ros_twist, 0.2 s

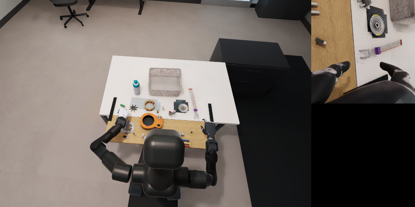R 428 -323 176, 62 32 -72, 77 -6 63, 46, tips -17 88 169, -16 155 178, -33 104 137, -39 104 115, -53 104 115. L 492 337 59, -1 5 -100, 97 -24 -2, 48, tips 42 101 150, 42 172 146, 50 116 106, 63 116 91, 86 113 82. Camera -88 29 1286, 52 3 -86, 8 -100 2

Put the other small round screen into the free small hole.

right_twist: {linear: {x: 0.000, y: 0.000, z: 0.000}, angular: {x: 0.00, y: 0.00, z: 0.00}}
right_gripper: {position: 0.051}
right_thumb: {thumb_x: 0.000, thumb_y: 0.000, thumb_z: 0.000}
right_index: {index_x: 0.000, index_y: 0.000, index_z: 0.000}
right_middle: {middle_x: 0.000, middle_y: 0.000, middle_z: 0.000}
right_ring: {ring_x: 0.000, ring_y: 0.000, ring_z: 0.000}
right_little: {little_x: 0.000, little_y: 0.000, little_z: 0.000}
left_twist: {linear: {x: 0.006, y: 0.003, z: -0.037}, angular: {x: -0.05, y: 0.07, z: 0.09}}
left_gripper: {position: 0.054}
left_thumb: {thumb_x: 0.000, thumb_y: 0.000, thumb_z: 0.000}
left_index: {index_x: 0.000, index_y: 0.000, index_z: 0.000}
left_middle: {middle_x: 0.000, middle_y: 0.000, middle_z: 0.000}
left_ring: {ring_x: 0.000, ring_y: 0.000, ring_z: 0.000}
left_little: {little_x: 0.000, little_y: 0.000, little_z: 0.000}
